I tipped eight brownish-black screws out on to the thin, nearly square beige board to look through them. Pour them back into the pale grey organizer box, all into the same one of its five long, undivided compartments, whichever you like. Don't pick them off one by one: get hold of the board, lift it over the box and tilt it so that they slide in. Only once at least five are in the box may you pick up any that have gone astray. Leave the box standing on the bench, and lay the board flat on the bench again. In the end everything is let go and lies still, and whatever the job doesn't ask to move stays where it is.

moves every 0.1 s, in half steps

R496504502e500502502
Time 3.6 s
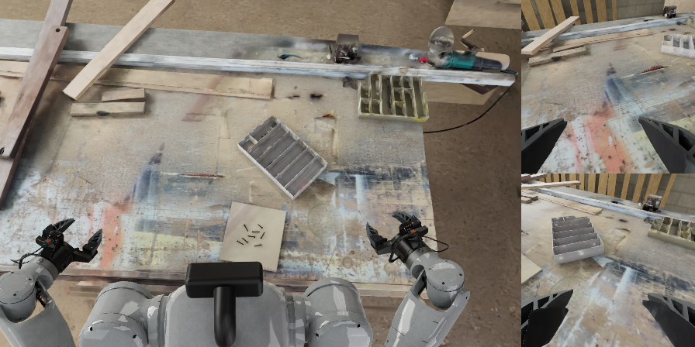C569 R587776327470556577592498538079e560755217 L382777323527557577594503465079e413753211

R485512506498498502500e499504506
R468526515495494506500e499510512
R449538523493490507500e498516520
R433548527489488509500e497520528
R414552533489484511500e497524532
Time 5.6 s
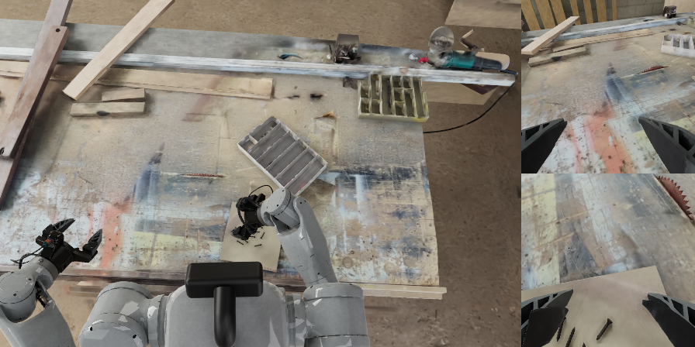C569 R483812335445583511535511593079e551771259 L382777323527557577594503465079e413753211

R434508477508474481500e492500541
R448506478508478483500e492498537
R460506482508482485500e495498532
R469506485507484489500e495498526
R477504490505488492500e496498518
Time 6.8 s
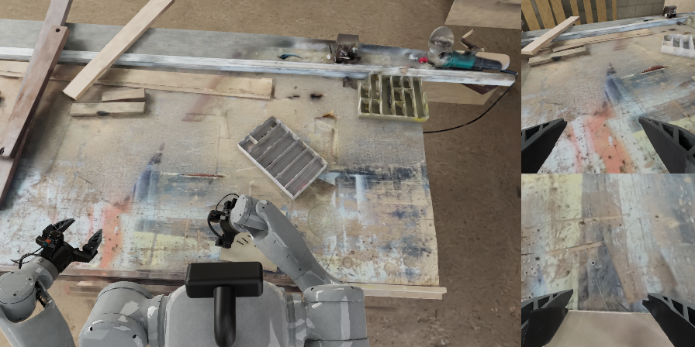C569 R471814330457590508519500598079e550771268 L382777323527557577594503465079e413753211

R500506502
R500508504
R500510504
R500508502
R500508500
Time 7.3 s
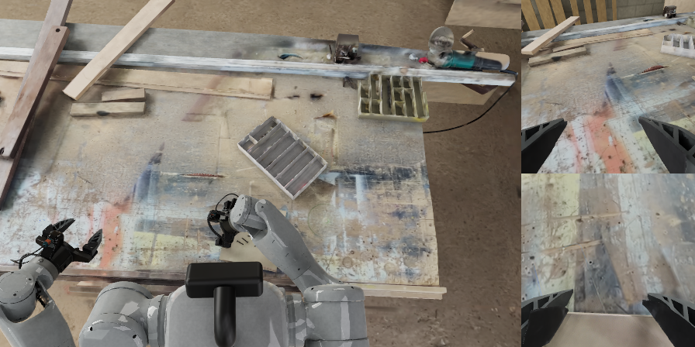C569 R471816331457590508519500598079e549771268 L382777323527557577594503465079e413753211

R500508500
R502510500
R502506500
R500506500
R500506500
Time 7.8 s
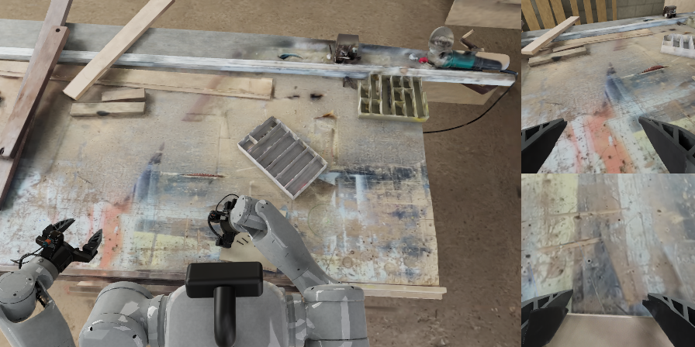C569 R471818331457590508519500598079e548771267 L382777323527557577594503465079e413753211

R500508498
R500508500
R500508500
R500506500
R502508498e489504487
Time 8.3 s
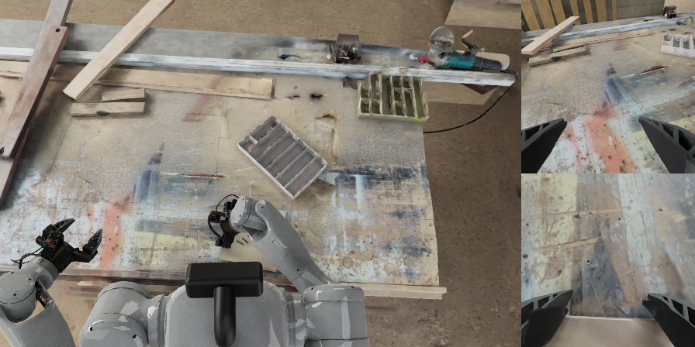C569 R470819331457590508518500598079e548772267 L382777323527557577594503465079e413753211

R500500500
R500500500500500500500
hold
hold
R506502501
R510502499
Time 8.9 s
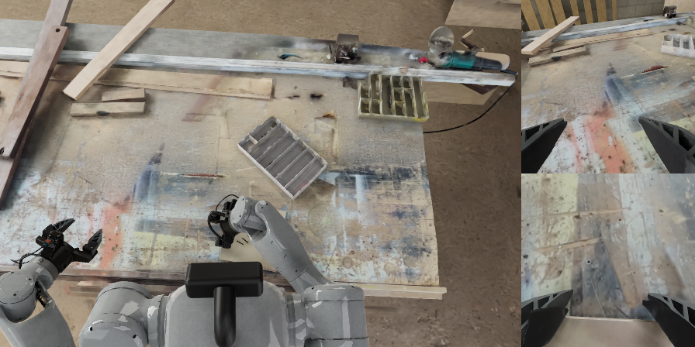C569 R471819331456590508518500598079e547772266 L382777323527557577594503465079e413753211

R521502496
R529502495
R523502496
R523502494
R529502493
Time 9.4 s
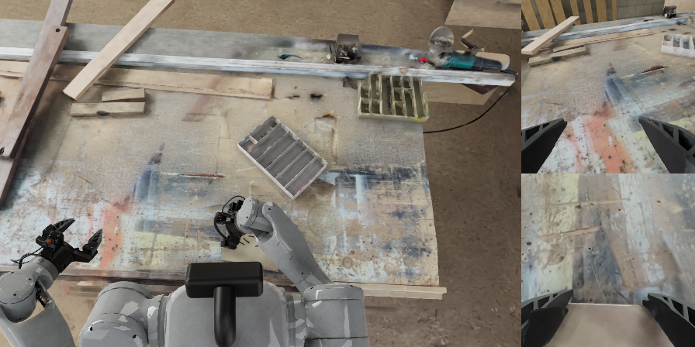C569 R475818330456589509518499598079e550771263 L382777323527557577594503465079e413753211

R535504494500502500500
R535504494500504498500
R531506493
R531506493
R533504493498504500500
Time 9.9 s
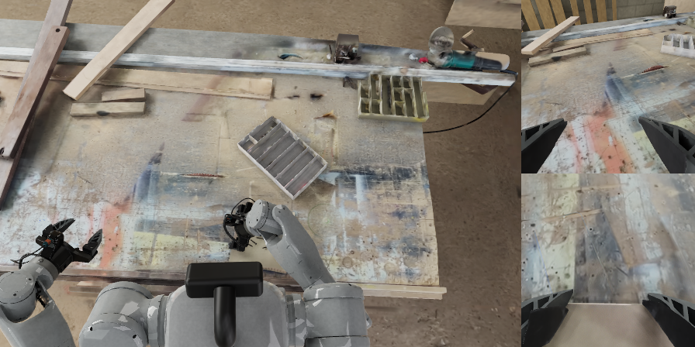C569 R482818329456589509520499598079e554771260 L382777323527557577594503465079e413753211

R535504494
R535506494e532490487
R529506493e529490493
R531504495500504498500
R531504493
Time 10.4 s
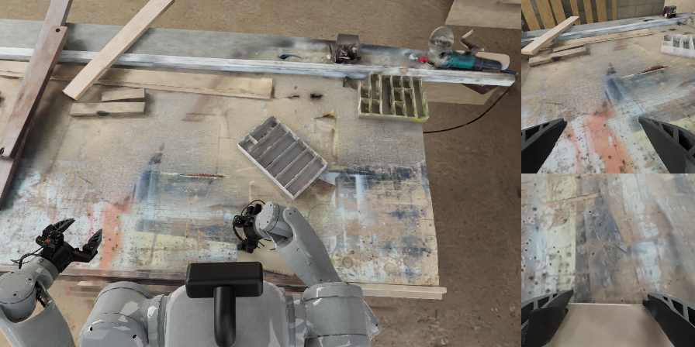C569 R488818328456589510522500598079e559769257 L382777323527557577594503465079e413753211

R535504492500504498500
R537504492
R531504493500504498500
R529504493
R531504491498504500500
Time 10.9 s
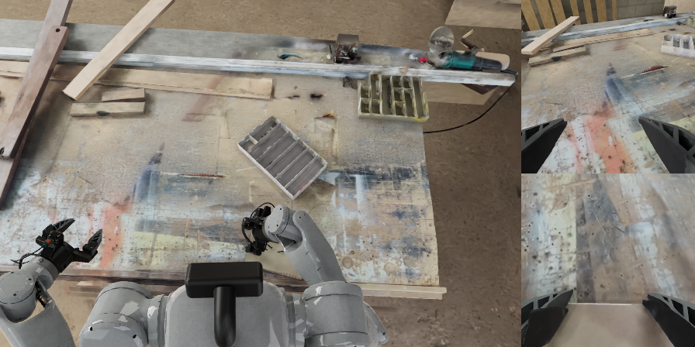C569 R494818326457589512524499597079e563768253 L382777323527557577594503465079e413753211

R535506492
R535506492e528486485
R531504491500504498500e528486487
R533504491
R531504491
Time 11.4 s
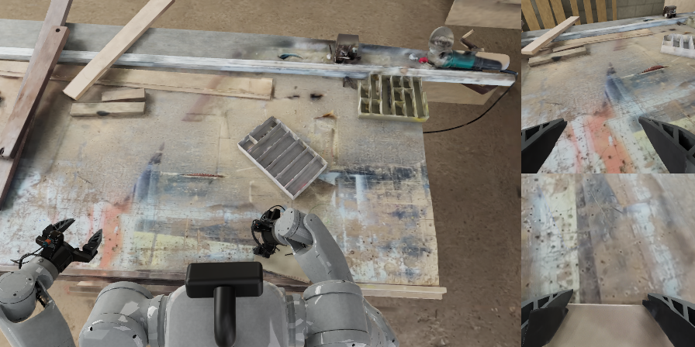C569 R501818324457589512526500596079e568765249 L382777323527557577594503465079e413753211

R529504491
R527502493
R525504493
R523504494
R519504494
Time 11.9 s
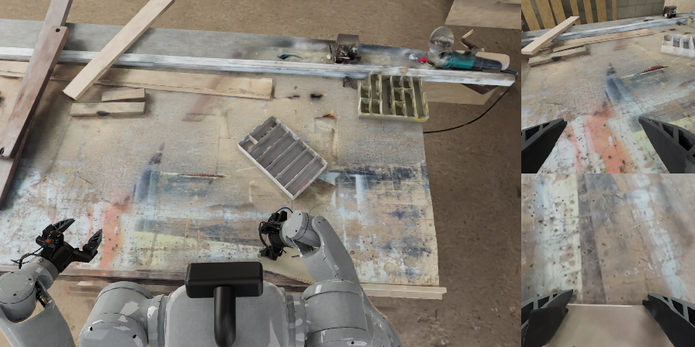C569 R506819323457589512526500596079e570763246 L382777323527557577594503465079e413753211

R519502496
R519502496
R517504496
R517504494
R515502496e519488496
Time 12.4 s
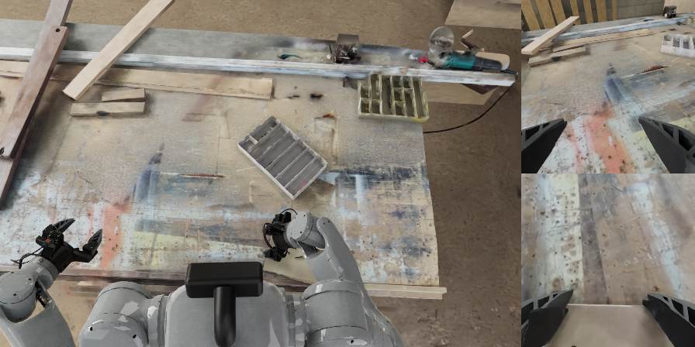C569 R509819322457589512527500596079e572762244 L382777323527557577594503465079e413753211

R515502496e518488498
R515504496
R513504495
R515502496
R515502496
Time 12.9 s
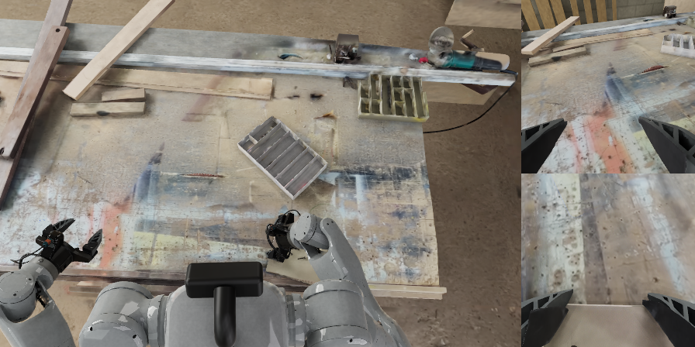C569 R511819321457589512527500596079e574760244 L382777323527557577594503465079e413753211

R515504496
R513504495
R514502498
R515502496
R512504497
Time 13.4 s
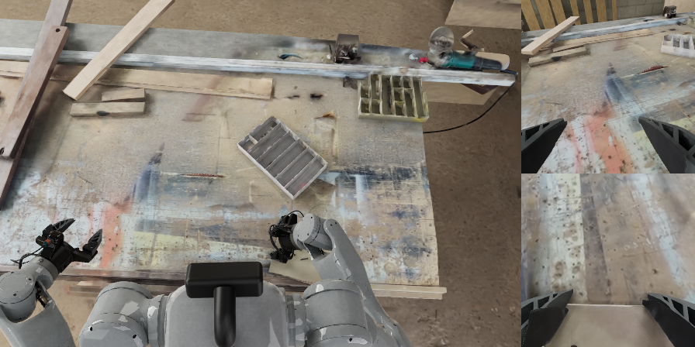C569 R514819321457589512527500596079e575759243 L382777323527557577594503465079e413753211

R506504497
R504502498
R506502499e510494501
R506502499
R504504498
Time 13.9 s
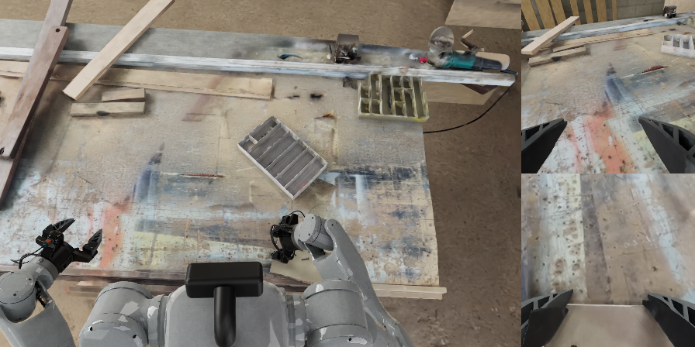C569 R514819321457589512527500596079e576759243 L382777323527557577594503465079e413753211

hold
hold
R513502495
R525502493
R533502489
R525502493
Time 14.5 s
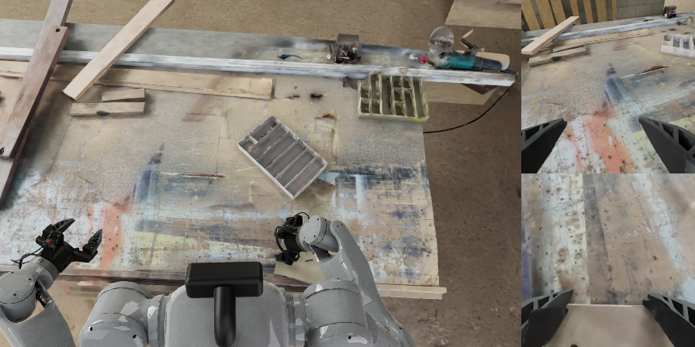C569 R518819319457589512526500596079e578757240 L382777323527557577594503465079e413753211

R525502493
R529502491
R533504489
R533502489
R533502489
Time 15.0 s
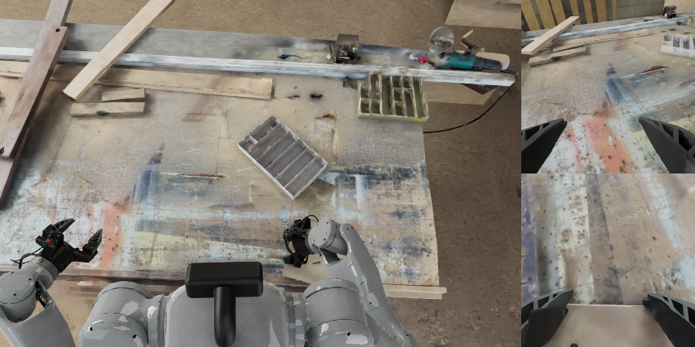C569 R524819317457589512526499596079e580754237 L382777323527557577594503465079e413753211

R533502489
R527502491
R527502491
R529502489
R533502489
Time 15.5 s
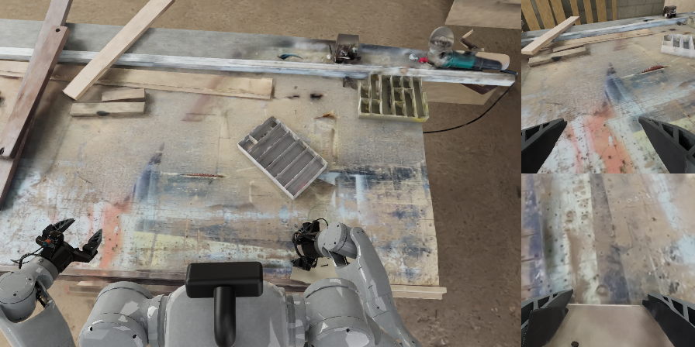C569 R530819315457589512526499597079e581751234 L382777323527557577594503465079e413753211

R533504489
R533504489
R533502489
R535502490e513478489
R533502489
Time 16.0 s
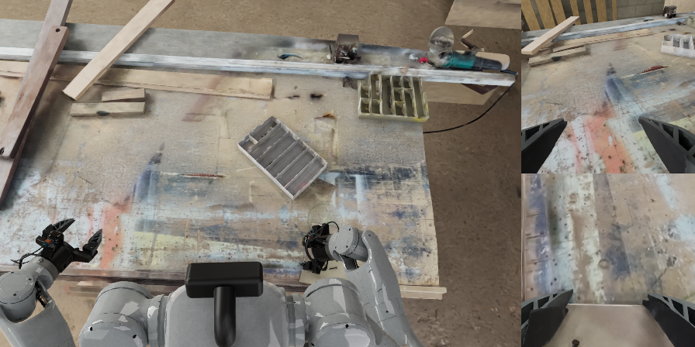C569 R538819313457589512526499596079e583747230 L382777323527557577594503465079e413753211

R531504489
R531504489
R533502489
R535502490
R533502489
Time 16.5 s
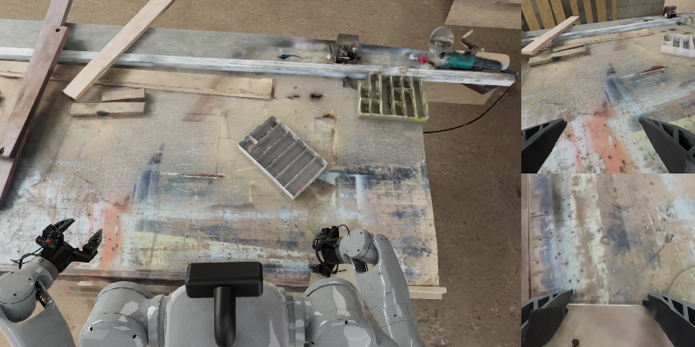C569 R544819311457589513526499596079e584744227 L382777323527557577594503465079e413753211

R533502489
R533502489
R531502489
R532504487
R532502487
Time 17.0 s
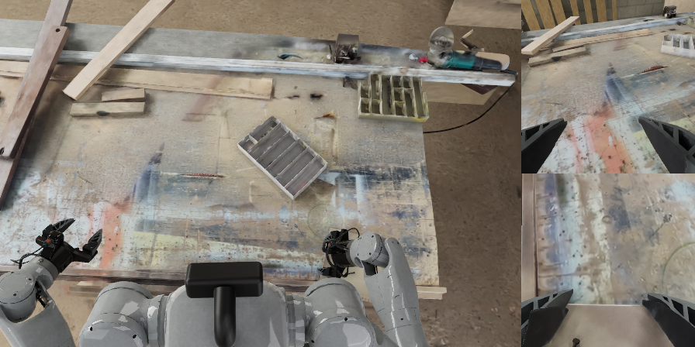C569 R551819309457589513526499597079e585742225 L382777323527557577594503465079e413753211

R531502489
R533502489
R531502489e511480493
R531504489e511480493
R534502487
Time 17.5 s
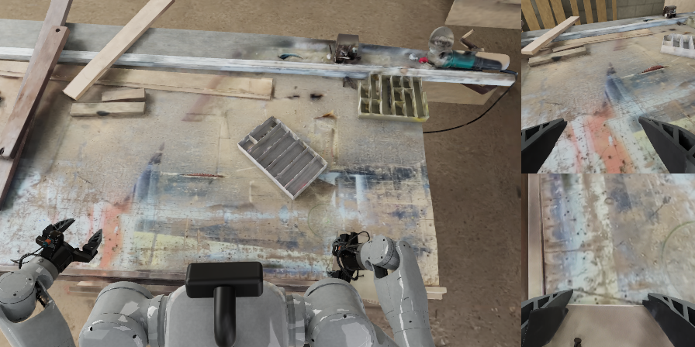C569 R559819306457589512526499597079e586738223 L382777323527557577594503465079e413753211

R525502491
R510488497
R498474502
R496446504501512510475
R498424504502524520475
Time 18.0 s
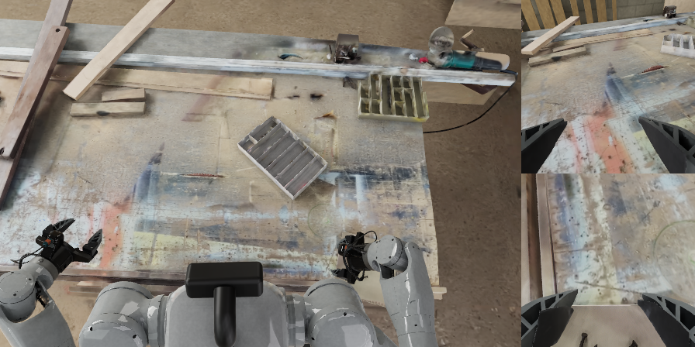C569 R560812305454588514532502595063e586736220 L382777323527557577594503465079e413753211

R525412495502528522460e490470461
R547406489502528522467e496458461
R539446488499516510480
R519484496500506502495
hold
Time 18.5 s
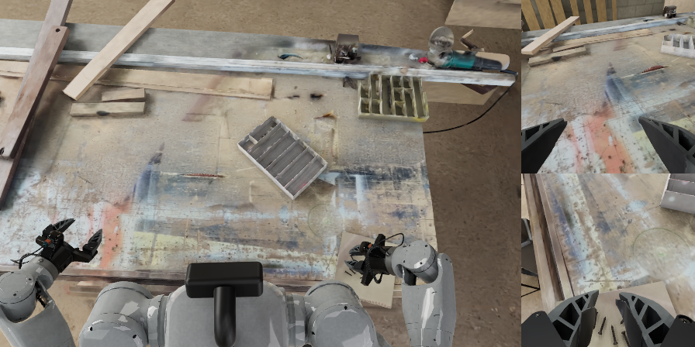C569 R567798304447582522545506589024e584732214 L382777323527557577594503465079e413753211

R498496502
R496496502
R496496502
hold
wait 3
R498500500500502502500e498500498
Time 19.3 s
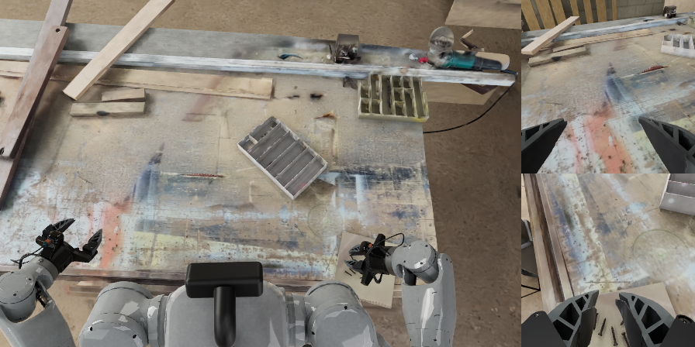C569 R566798304446581522545506589024e584732214 L382777323527557577594503465079e413753211

R490502497499504508500e494502495
R481504492498510516500e491504491
R471506487495516526500e485504486
R464504482494520534500e482506484
R460502484494524540500e476506481
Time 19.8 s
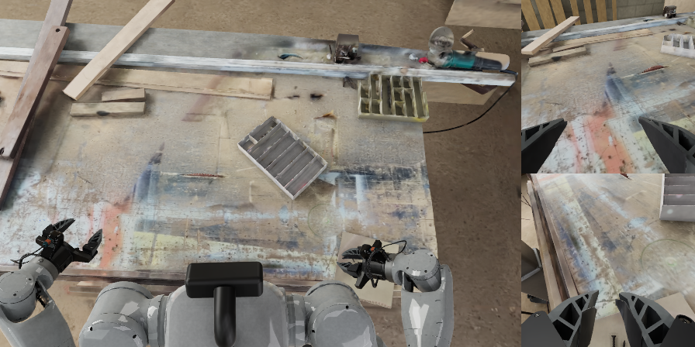C569 R560797302435571527552516584024e581732212 L382777323527557577594503465079e413753211

R458500483491530543500e472506479
R461498486491534547500e468506477
R467494488493540551500e465506474
R477494493492544553500e461506474
R487494493490548555500e457506473
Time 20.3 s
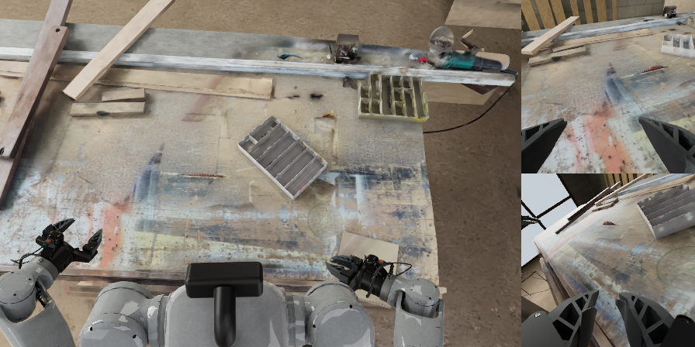C569 R551794300422536551562550560024e572734205 L382777323527557577594503465079e413753211

R498496496490552557500e455504473
R511500493490554555500e453502473
R523508488488556553500e450500475
R536514484488558553500e448498474
R545524475489560551500e448498476
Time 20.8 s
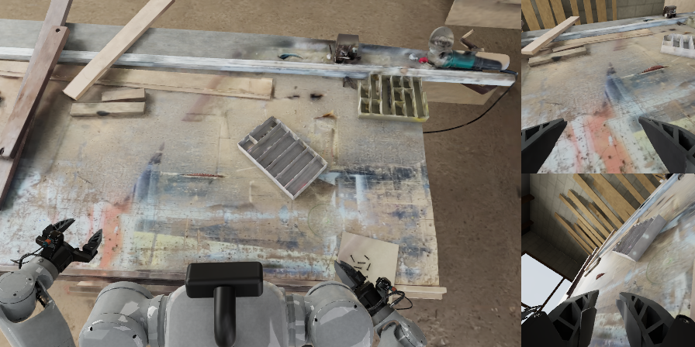C569 R557793299446507584550583526024e560734199 L382777323527557577594503465079e413753211

R550534465489560549500e450496479
R553540455487560545500e450494481
R552548447488558541500e452494483
R549550439488554539500e453494487
R541554434488550535500e457494489
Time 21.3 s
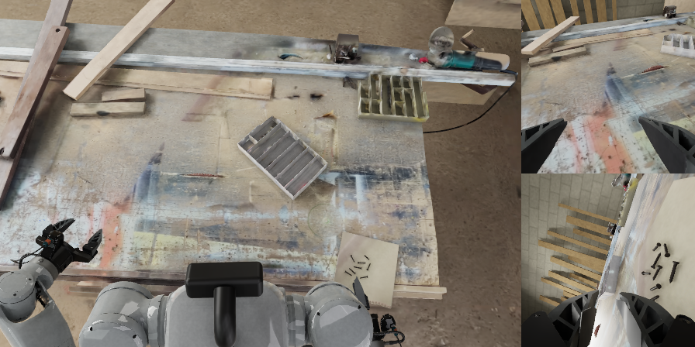C569 R572802287495503600521598498024e548733195 L382777323527557577594503465079e413753211

R535552431489546531500e461494490
R525550432489540527500e465494492
R519544438490534523500e470494495
R511536449492528517500e476496495
R506528460495520512500e484498498
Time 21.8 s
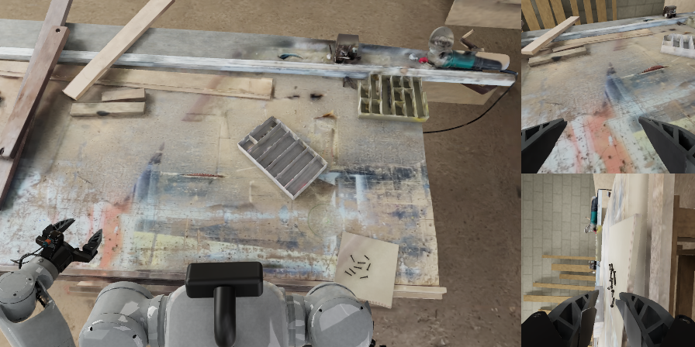C569 R579812274523511597500599488024e540732193 L382777323527557577594503465079e413753211

R503518476497512508500e490500499
R499508490498504504500e496500500
R498504498
hold
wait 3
R497506506508502499500
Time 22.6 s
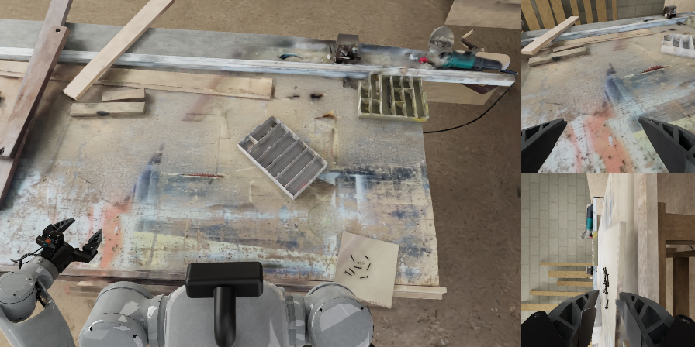C569 R579814270528513595496599488024e539733193 L382777323527557577594503465079e413753211

R495512512517506496500
R494518519519506494500
R494518519517506496500
R497512514510504497500
R499510512
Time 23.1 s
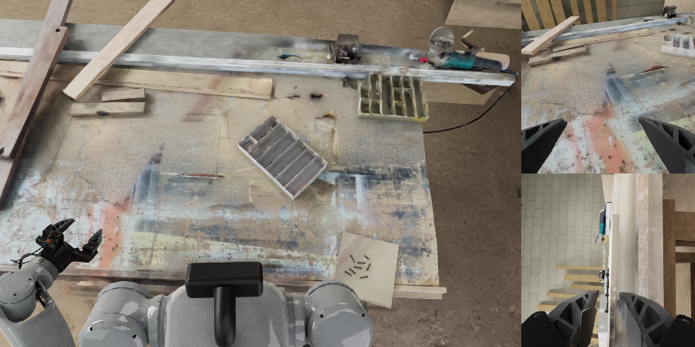C569 R579817273532500595500600500024e538742199 L382777323527557577594503465079e413753211

R502506514
R504504517
R504502515
R504500515
R504498515
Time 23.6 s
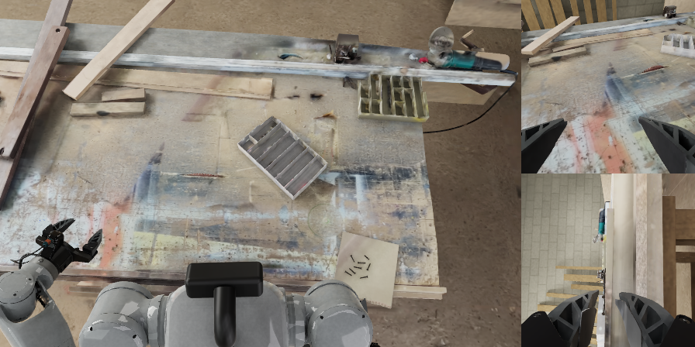C569 R579818276532501595499600500024e538744200 L382777323527557577594503465079e413753211

R507498513
R507498511
R507498511
R507498511
R507498511
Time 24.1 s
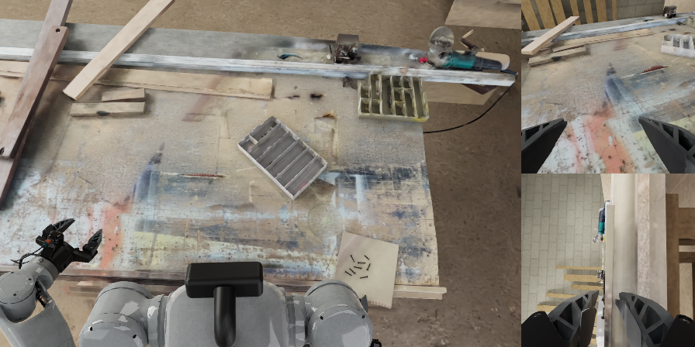C569 R579818279532501595499600500024e539744200 L382777323527557577594503465079e413753211

R505498509
R505498509
R507498509
R507498511e494506503
R507498511e491506505
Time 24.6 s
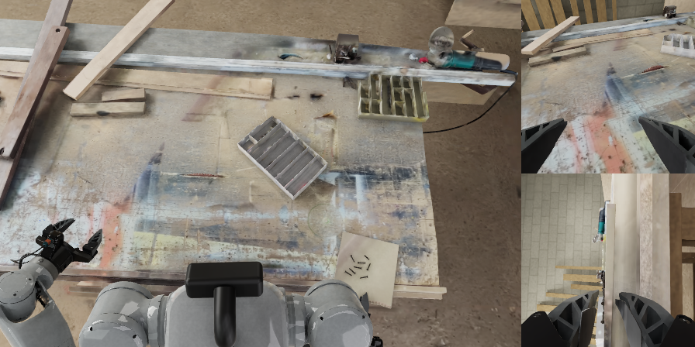C569 R580818280532500595500600500024e539745201 L382777323527557577594503465079e413753211

R505498511
R503498508
R501498506502500500476
R502498504500500500476
R502500502500500500489
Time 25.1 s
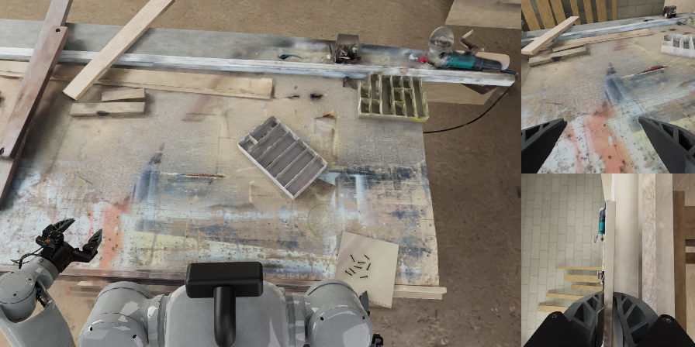C569 R581818282532500595499600500007e538745201 L382777323527557577594503465079e413753211

R502498500500500500494
R502500498500500500494
R500500500500500500494
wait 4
R502486498
R504474498500500498494
R502442504502496498494
R499420512502492498494
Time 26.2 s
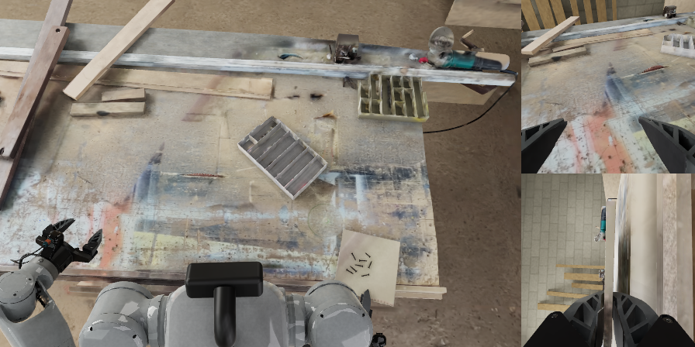C569 R581811283530500595500600500007e538740198 L382777323527557577594503465079e413753211

R493406527502482498494
R490404541500474500494
R488410559502468500494
R485418569502464498494
R482432575502466498494
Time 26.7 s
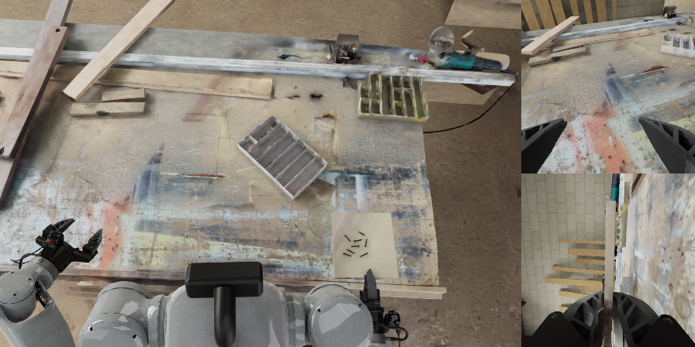C569 R578791296505501600500600499007e546729192 L382777323527557577594503465079e413753211

R482438575502468498494
R489464545502482500494e519502506
R498484516502494498494e498506502
hold
R502496500
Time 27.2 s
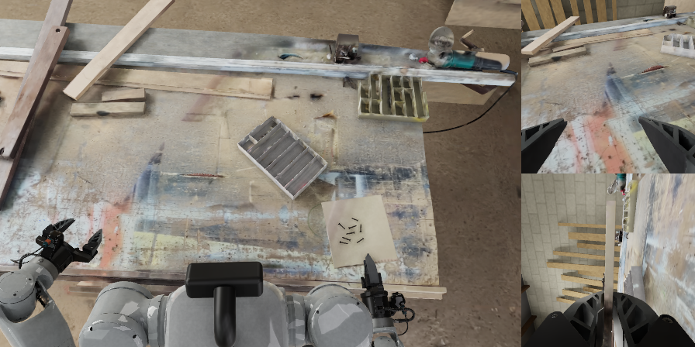C569 R576785303495500600500600500007e552729194 L382777323527557577594503465079e413753211

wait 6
R493504509500496502494e508508505
R480518534501486508494e528528521
R463536566503474512494e556554544
R449546597502464514494e579570571
R446546615501456510494e595574595
